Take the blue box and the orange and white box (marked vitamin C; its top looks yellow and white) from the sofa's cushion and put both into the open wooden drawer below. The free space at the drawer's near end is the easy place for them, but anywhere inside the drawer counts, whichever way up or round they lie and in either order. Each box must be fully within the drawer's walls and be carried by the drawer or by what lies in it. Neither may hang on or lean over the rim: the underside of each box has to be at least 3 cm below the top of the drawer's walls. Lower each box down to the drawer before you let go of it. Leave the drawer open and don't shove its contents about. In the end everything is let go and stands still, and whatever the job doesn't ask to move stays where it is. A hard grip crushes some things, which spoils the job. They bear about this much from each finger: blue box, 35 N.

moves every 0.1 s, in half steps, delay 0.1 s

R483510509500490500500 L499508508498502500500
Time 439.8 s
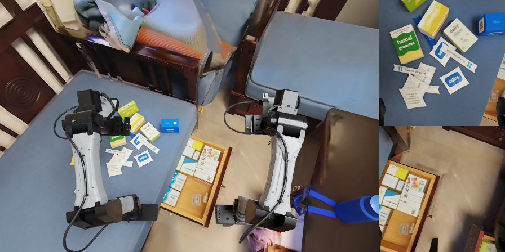C560 R563664347501586551600501496098 L425667349501589546600500497098

R464520518500482500500 L497516517498506500500
R446530529502470498500 L496526525496510501500
R429532540504460497500 L495532533496512501500
R445522535508468499500 L495524531500510500500
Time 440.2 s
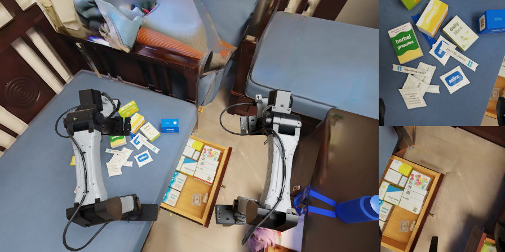C560 R558668349497587549600501505098 L425670350502590543600500495098

R443520537508466499500 L494524535502512502495
R438526542508464499500 L492526538502514502495
R441524538506466499500 L492524536502512502500
R436528541506462499500 L491530542500514500500
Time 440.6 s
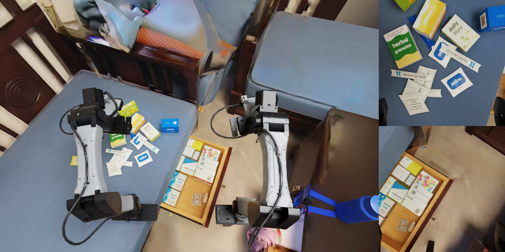C560 R549673353490587549598499522098 L425675354503591541599501490094

R434530543506460499500 L489532544500514500500
R439526538506464501500 L490528540500514500500
R435528539506462501500 L491532542500514500495
R432530541506460501500 L491534544500516500495
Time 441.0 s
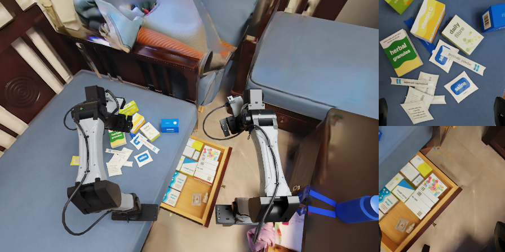C560 R540678358482586547592499539098 L423680360505592538599501484093

R435526537506464501500 L492528540500514500500
R431530537506462501500 L490534540500516500500
R429532538506460501500 L491534542500516500500
R437526534506464501500 L490528538500514500500
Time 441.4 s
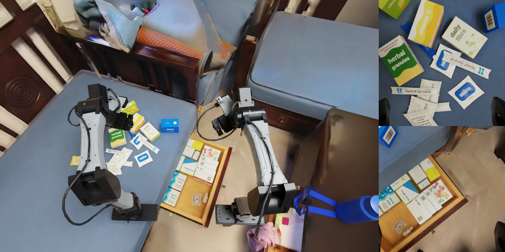C560 R531683364474586544584497554098 L423685365507593535597501477089

R431530535504460501500 L490534540498514500495
R427532536504458501500 L491532544500516500495
R434524533504462501500 L490522540502514500500
R429520536507460503500 L489522544504516499500
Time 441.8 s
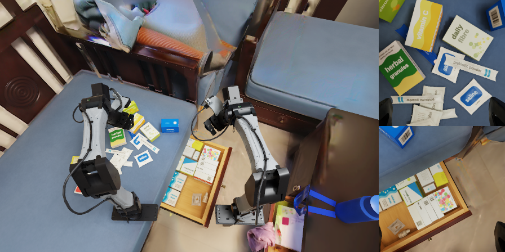C560 R522691368468587538573498568098 L422693369509595531596500471085

R426512542511458502500 L488520549504516501500
R431506537511462504500 L489514546506514501500
R427512538509460505500 L490518548504514499495
R425518536509458503500 L490522548502516500495
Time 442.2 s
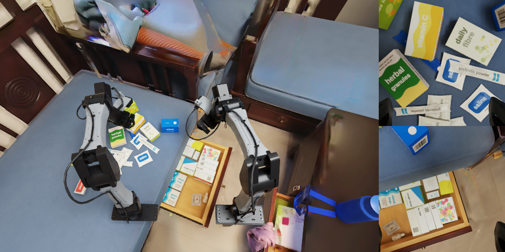C560 R512696373462587532560497580098 L421698374511595528594500465084

R432512533509462505500 L489516544504514499500
R426518532507460503500 L489522544502514500500
R424520532505458503500 L489524544502516500500
R432514531505462503500 L489518544502514500500
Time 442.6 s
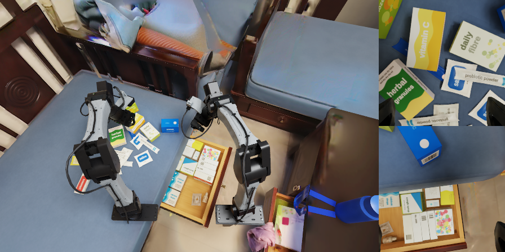C560 R503701379457586527545495589098 L420703380512596525591499459080

R429524526503458504500 L489522542502514500500
R428528520500456502500 L489522542502514498500
R434522517500462502500 L490518538502512498500
R437526510498462502500 L491516534502512498494
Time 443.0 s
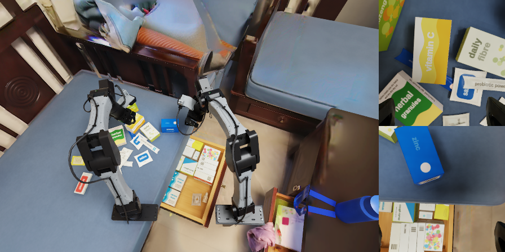C560 R493705386453586522528492596098 L419708385513597523588499453080

R446524503496466501500 L492514528502510498494
R450520506496468503500 L492510526502510498500
R456520501494472501500 L494508523502508498500
R468516491492478501500 L495506517502506498500
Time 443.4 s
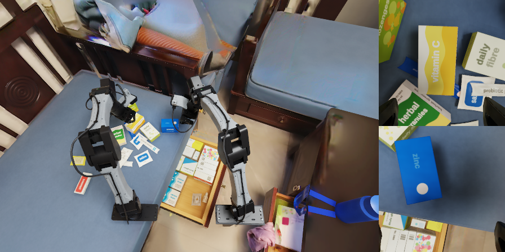C560 R486709390451586516514490598098 L418711389513597521586499449075

R472514488492480501500 L496504513
R475512486492482501500 L496504513499504496500
R474510490494484503500 L494504515
R474514490492484501500 L494506515499504496500
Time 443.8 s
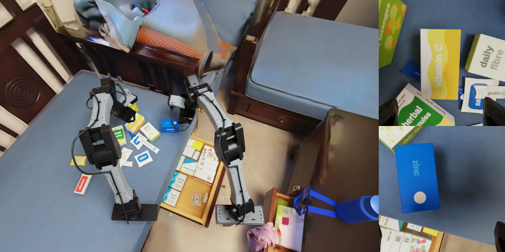C560 R483710392450586513507489599098 L418712391513597521585500447075

R474514488492486501500 L497508509499504496500
R474514490492486501500 L497506507499504496500
R477514485490486502500 L497506507
R481512485492488501500 L497504507
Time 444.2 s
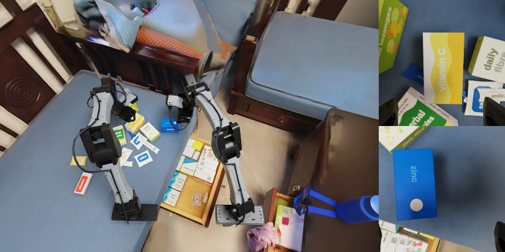C560 R480711393450586511502489599098 L417713392514597521584500446075

R487510482492492501500 L497502507
R491508479490494502500 L497500507
R491508479490494502500 L497498507
R491508479490494502500 L497498507
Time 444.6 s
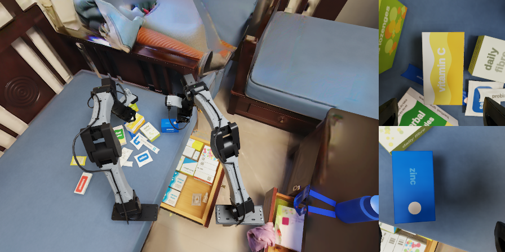C560 R480712393450586510500489599098 L417714392514597520584499446075

R489508482492494503500 L497498505
R490506485494496503500
R492504491
R497506494
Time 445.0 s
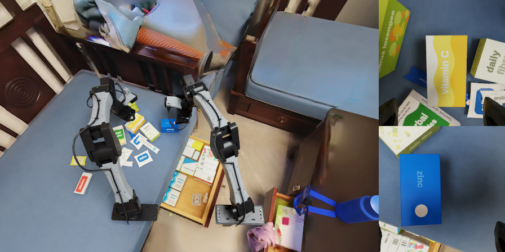C560 R478712392449586507498491600098 L417714393515597521584499445075

R502506498
R502506500
R502504500
hold
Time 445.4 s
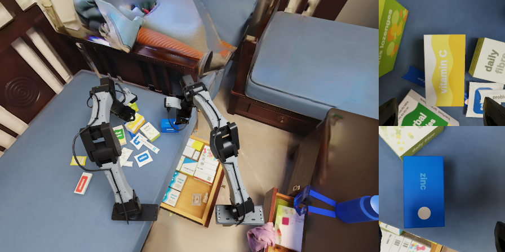C560 R478712391448585506498492600098 L417714393516597520584498445075

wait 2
R493514493499500492485 L502522500498500502500
R481524485500500486485 L506544499496500503500
R473540482497502482484 L508560501
R469554481497502480491 L510568500
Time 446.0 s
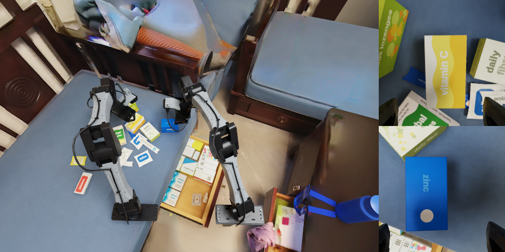C560 R476714390450586505496493600082 L417716393516597520584498445075

R476564492493506481495 L509566507
R484568503493508483500 L508558511
R488564512494508487500 L508556513
R486552514496508488500 L510558513
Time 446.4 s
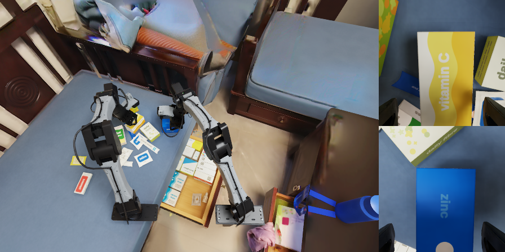C560 R471725386457590498494499600076 L417724393516597519584497445075

R484532513499506492500 L512558512
R485524510499506492500 L512556510
R493510505501504494482 L511540506501500504484
R499500506501506494482 L509526503499498504484
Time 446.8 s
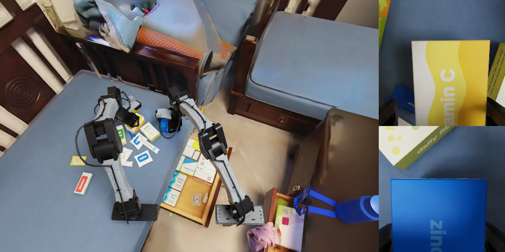C560 R468733387459591496495502600072 L418732394516597519583497445072

R505494505503506495490 L506516501499498504491
R505492507503504495500 L506512499
R503494506503504495500 L504512499
R503492508503504495500 L504510499
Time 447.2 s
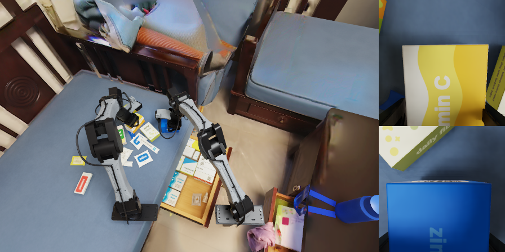C560 R468733387460592496495502600059 L418733395516597519583497445059

R503492506504504497481 L504510499499500504481
R501494504502502498481 L503510495498500502481
R500498502500502498490 L499508496498500500490
L499508496498500500494
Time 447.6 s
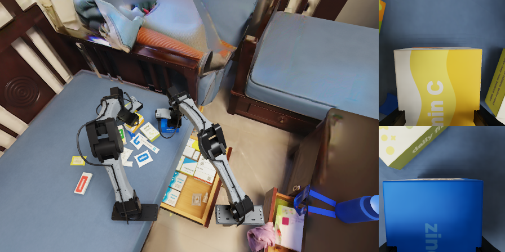C560 R468733388461592498497501600044 L419733395515597519584498445047

L499506496498500500495
L499506496498500500495
R498500498500498502506 L499506496498500500505
R498486500505498505500 L499486496
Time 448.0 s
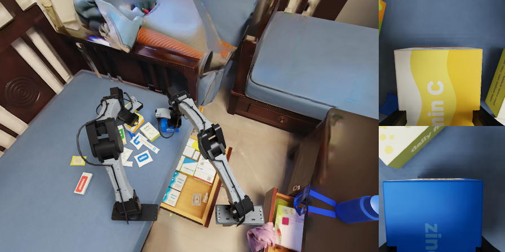C560 R468732388462593498498501600044 L419733395515597519584498445045

R500472498509498507500 L501466496
R504448489507498507500 L505432491
R505426483507498507500 L510398486
R510408472503498504500 L523374478
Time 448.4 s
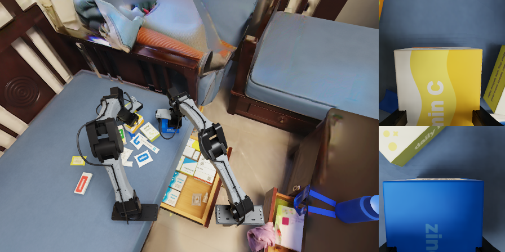C560 R469732387462593498498501600044 L419732394514598517584497445045

R514392461500498502500 L534360472508500499500
R511406468 L530380473508500499500
R505424479 L519404483510500498500
R500442490505500503500 L507436493508500499500
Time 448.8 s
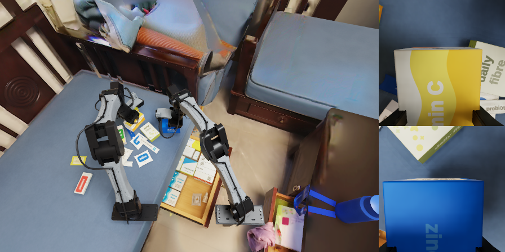C560 R471725383463593496497504600044 L423721391514598516583497445045

R501452496505500505500 L502452498506500499500
R500452498507500505500 L500452500508500499500
R498454500507500505500 L500452502508500499500
R498456500507500505500 L501452506510500498500
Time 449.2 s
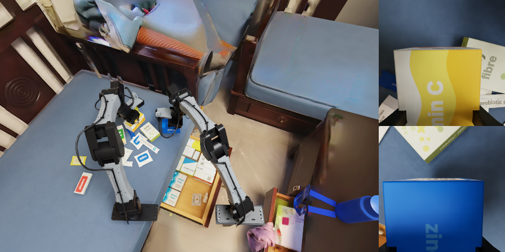C560 R471723382464593495497504600044 L424719389514598514584496445045

R498464502507500505500 L501458508510500498500
R498478502 L503472506508500499500
R498494500 L504492501
R500510500 L504504499
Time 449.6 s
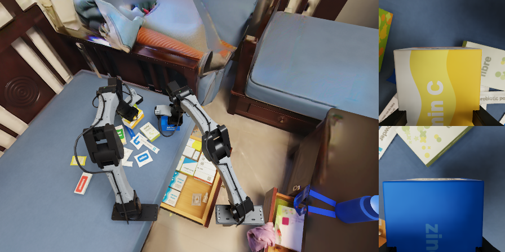C560 R471717382461592499497500600044 L424713390513597519584499445045

R500514500 L502508500
R500514498 L502508500
R500514498 L502508500
R500514498 L502508500
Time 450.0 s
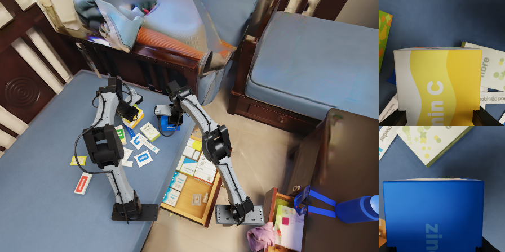C560 R471717382461592499497500600044 L424713390514597519583499445045

R500512498 L500508498
R500510500 L500508498
R498506500 L500508498
R498504502 L500508498
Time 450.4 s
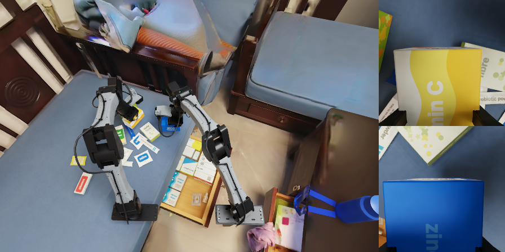C560 R471718381462592498497501600044 L424713390514597519583499445045

L500508498
L500508500
L500506502
L498504502
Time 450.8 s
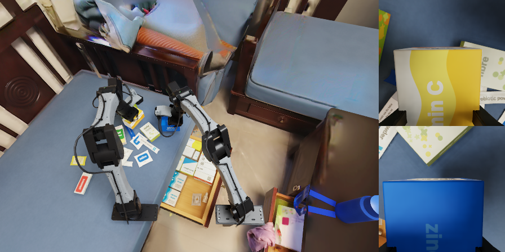C560 R471718381462592498497501600044 L424713390514597519583498445045

hold
hold
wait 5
R521500482500504498500 L500502500498500500507
R543498463500508498500
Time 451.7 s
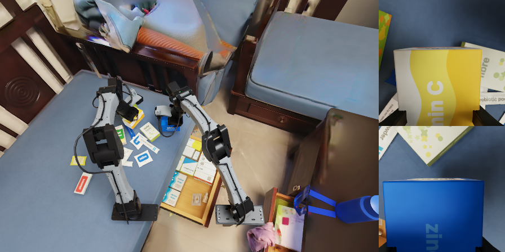C560 R471718381462592498497501600044 L424713390514597519583499445046

R562490447500512498500
R563458453511514504500
R560440470519514507500 L500496500
R562454470519516507500 L500496500
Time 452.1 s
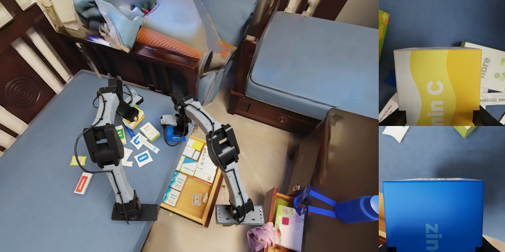C560 R479723369465593492501509600044 L424714390515597518583498445046

R563474464515516504500 L500494500
R564492455512516500500 L500496500
R548490472510514500500 L498496500
R543498475512514500500 L498494502
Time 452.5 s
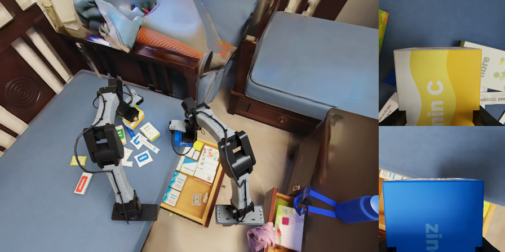C560 R490721358464593496508508599044 L424714390515597518583498445046

R544506471514516500500 L498496502
R553520453512516496500 L500496502
R542510469510514496500 L498496502
R531518479514514498500
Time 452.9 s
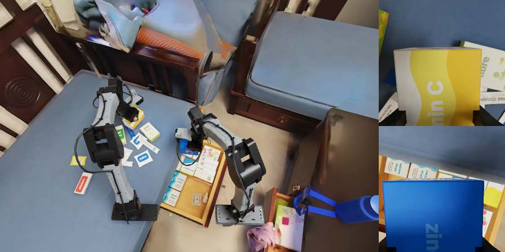C560 R496725351464593498513507599044 L424714390515597518583498445046

R525532480514516500500
R530550463512516498500
R522534476512514496500
R511534490514514498500
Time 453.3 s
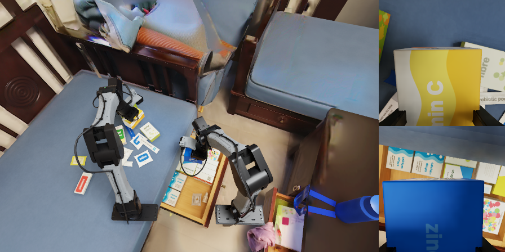C560 R500733343465594499520508598044 L424714390515597518583498445046

R501540492516512499500
R500556478514512500500
R501544484512510498500
R495544493514512500500
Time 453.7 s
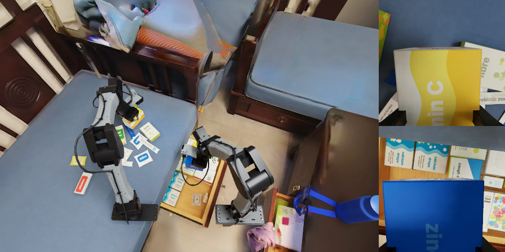C560 R502743337467594501524507597044 L424714390515597518583498445046

R490548500516512501500
R492568487512512500500
R496558490510510496500
R495560493510512496500
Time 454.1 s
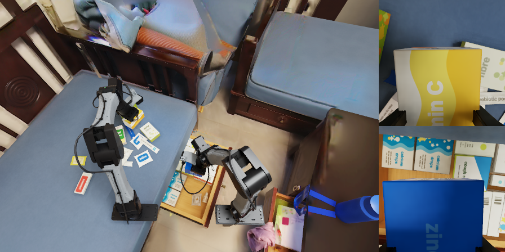C560 R500751332466594504527506596044 L424714390514597518584498445046

R491562495512512498500
R492576485512514498500
R496560488510512498500
R493558497512512500500
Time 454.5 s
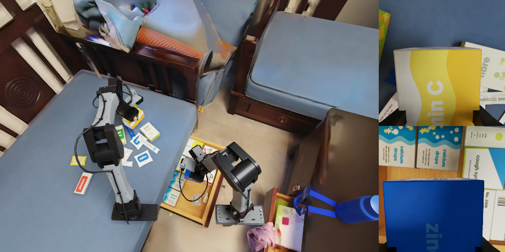C560 R499763327468595504531506595044 L424714390514597518584498445046

R489560508514514502500
R490576500512514500500
R496560499510512498500
R495558507512510502500
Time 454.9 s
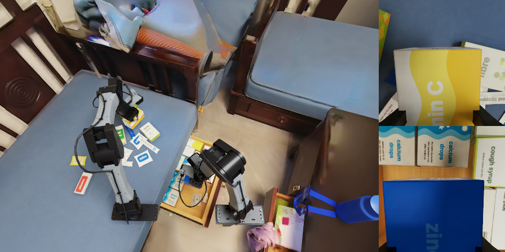C560 R499774323470595505534506594044 L424714390514597518584498445046

R491560518515508504500
R494576513514506502500
R496560511512504500500
R487556522515502504500
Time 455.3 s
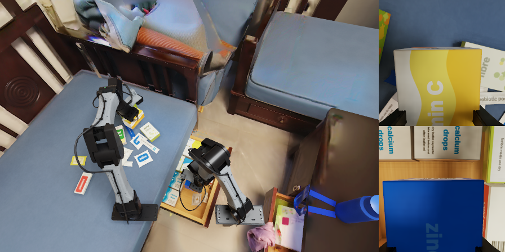C560 R500787320471596505537506593044 L424714390514597518584498445046

R483558531517502505500
R488572528515502504500
R497576519512502502500
R499574516511502502500
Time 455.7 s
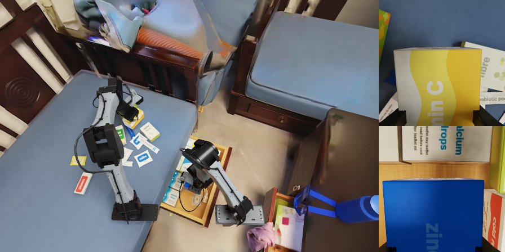C560 R498798322470595507537505593044 L424714390514597518584498445046

R497556519511502502500
R497542519510502500500
R499526516510502500500 L523502482500508500500
R500524514510502498500 L545504464500514500500
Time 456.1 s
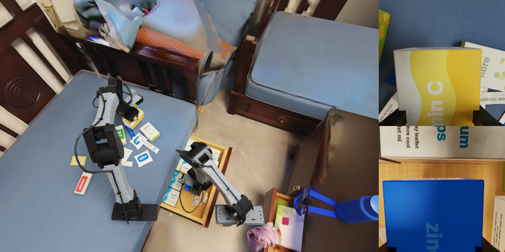C560 R497808322468595508537504593044 L424714390514597518584498445046

R506516509508502497520 L562506445500520498500
R509510505506502497520 L575500439504524499500
R509502505506502497513 L574494446508526499500
R511502502506502497500 L571496448510526498500
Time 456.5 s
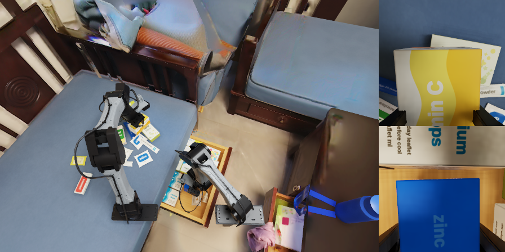C560 R496810323467594510537503593063 L433716382516598514579496439046

R512504500503502495500 L569500448508526497500
R514504500503502495500 L572504446506526497500
R512504502503502495500 L556502461505520495500
R508484501 L556502459505520495500
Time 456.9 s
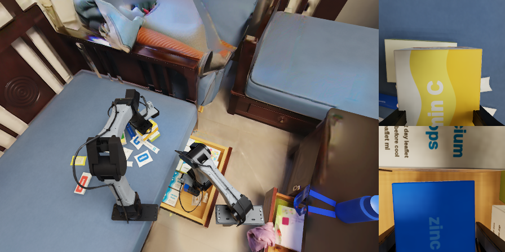C560 R496811324467594511537502593063 L444716373517598513571497429046

R506464501 L560502456505520495500
R504446501 L570506444505524495500
R492446511 L559504454505520495500
R487432518 L559504454505520495500
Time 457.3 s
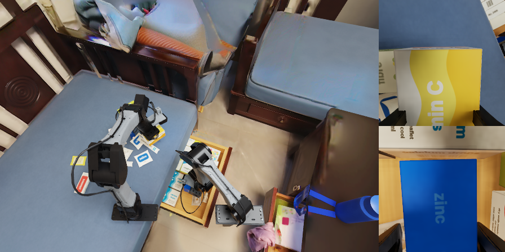C560 R499807322469595511538501593063 L453716365519597512563497422046

R496424515 L559504454503518493500
R507410507 L568508444503520493500
R505428507 L557506454501516494500
R529444516498498498510 L557506452501516494500
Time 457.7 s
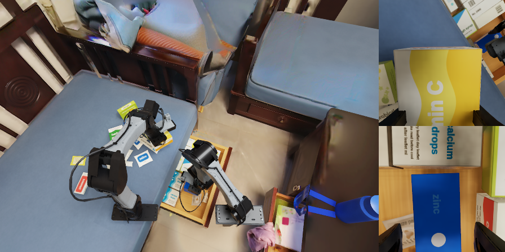C560 R498794324468594513538500592063 L464717357521597510552497415046

R554460520497498496510 L559506452501516494500
R573458525495498497506 L567508441501520496500
R552462520498494500500 L557506450501516496500
R550468518498488502510 L553510451501516496500
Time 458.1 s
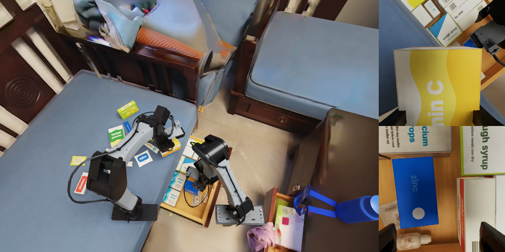C560 R507790328471595514543499590073 L473718350523597508544497410046

R552472522498486502510 L553516449501516496500
R564472522496486503506 L559520440501520496500
R552474518498488502500 L549516452501516496500
R550472518499486504511 L543520455501518496500
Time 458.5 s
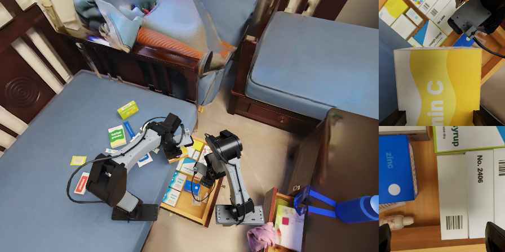C560 R518787333472595514543499590082 L482719342524597505533496406046

R552470520499486504511 L543528455503520495500
R561466529499486506506 L547536442501526494500
R549470525499488506500 L541530451501522496500
R544464521499486506505 L534534458503522493500
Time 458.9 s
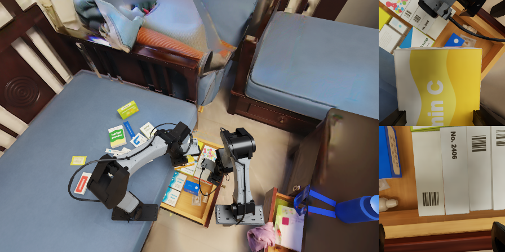C560 R528784338472595515544499590093 L489724334524597502522496402046

R543456515497484505505 L532540460503524491500
R554446520497486507500 L531554452501530494500
R544452519499490506500 L526542459501526494500
R538446512497488507500 L526552459501530492500
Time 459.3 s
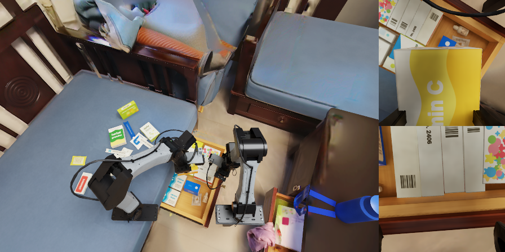C560 R538780343472595516542498591097 L493729327525597500511497401046

R535440502495488505500 L520568458499534494500
R533434505495488507500 L517576453499536496500
R523448506497492507500 L512584449499540494500
R505466495495492507500 L511582454501540492500
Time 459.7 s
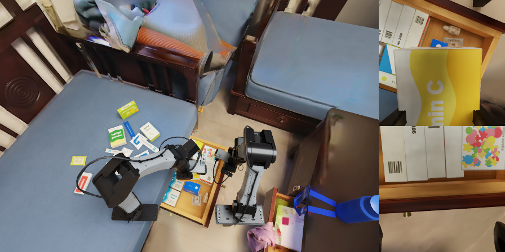C560 R545773347472595516541497591097 L495738321525597496496497400046

R491482483493492507500 L507582458501540492500
R488484486495492507500 L506584461501542492500
R489482494497494507500 L504584461500542490500
R489482496499496508500 L502584459500542490500
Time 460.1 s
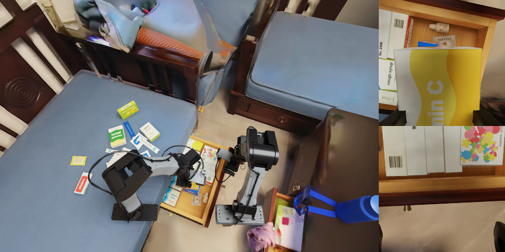C560 R547772346471595513540500592097 L495750315524597491479496402046

R492484501501496506500 L499586458500544490500
R495486505 L501586457500544488500
R499492504 L502580459500542488500
L502582461500544488500
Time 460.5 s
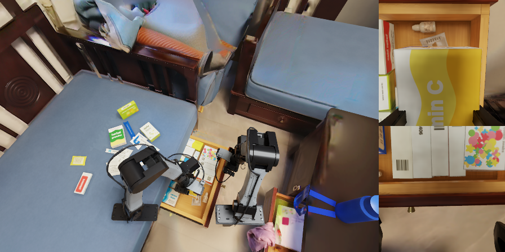C560 R545770345468594512538501593097 L493766309522596485459496409046

L502582463500544488500
L501570469498538488500
L498570474498526490500
L500574478498516490500
